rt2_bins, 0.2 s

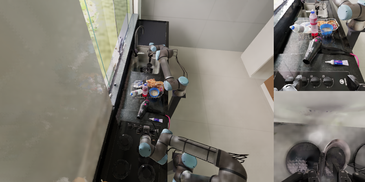R 407 -1061 68, 0 41 -91, 0 91 41, 34. L 360 218 529, 0 -71 -71, -100 0 0, 88. Camera 383 614 1640, 8 -57 -82, -99 -14 0

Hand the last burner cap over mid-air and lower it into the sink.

0 128 126 138 128 128 128 155 128 128 128 128 128 128 0
